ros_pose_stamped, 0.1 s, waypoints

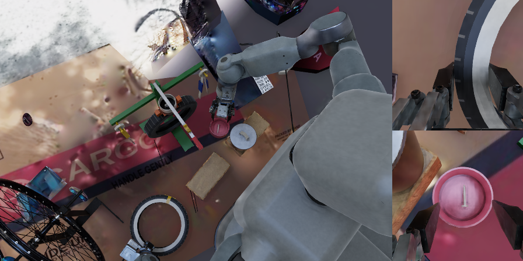R 320 -164 100, -21 32 -92, 83 56 1, 60. L 213 451 35, 21 2 -98, 13 -99 1, 32. Camera 152 191 1365, 17 -19 -97, -75 -66 0
right_pose: {position: {x: 0.3198, y: -0.1638, z: 0.1005}, orientation: {x: -0.462, y: -0.865, z: -0.095, w: 0.171}}
right_gripper: {position: 0.0602}
left_pose: {position: {x: 0.2125, y: 0.4512, z: 0.0346}, orientation: {x: -0.992, y: -0.063, z: -0.107, w: 0.004}}
left_gripper: {position: 0.0323}

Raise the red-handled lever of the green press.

right_pose: {position: {x: 0.3278, y: -0.1762, z: 0.1108}, orientation: {x: -0.561, y: -0.799, z: -0.154, w: 0.150}}
right_gripper: {position: 0.0598}
left_pose: {position: {x: 0.2123, y: 0.4516, z: 0.0349}, orientation: {x: -0.992, y: -0.065, z: -0.105, w: 0.006}}
left_gripper: {position: 0.0273}
